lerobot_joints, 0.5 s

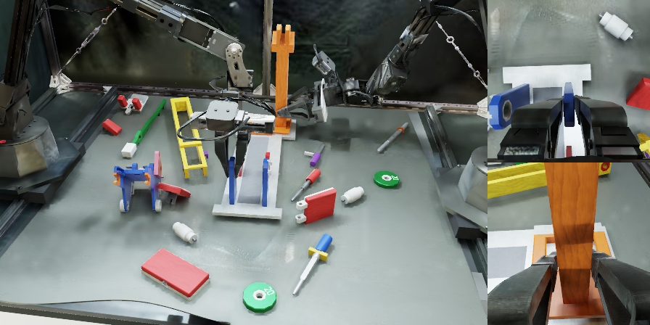R joints -51 29 35 -58 -59 21, 263 -49 61, 3 97 -26, 100 -3 0, 22. L joints 4 23 3 -19 66 102, -35 26 79, -33 0 -94, 2 100 -1, 9. Camera -745 -87 587, 82 11 -56, 13 -99 0
{"right_j1.pos": -51.1, "right_j2.pos": 29.2, "right_j3.pos": 34.7, "right_j4.pos": -58.1, "right_j5.pos": -59.2, "right_j6.pos": 21.4, "right_grip.pos": 33, "left_j1.pos": 3.8, "left_j2.pos": 23.0, "left_j3.pos": 2.9, "left_j4.pos": -18.7, "left_j5.pos": 65.7, "left_j6.pos": 101.8, "left_grip.pos": 14}

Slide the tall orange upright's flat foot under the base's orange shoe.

{"right_j1.pos": -50.7, "right_j2.pos": 30.9, "right_j3.pos": 34.7, "right_j4.pos": -57.6, "right_j5.pos": -59.5, "right_j6.pos": 20.3, "right_grip.pos": 0, "left_j1.pos": 3.4, "left_j2.pos": 24.9, "left_j3.pos": 4.2, "left_j4.pos": -19.5, "left_j5.pos": 64.1, "left_j6.pos": 102.8, "left_grip.pos": 0}
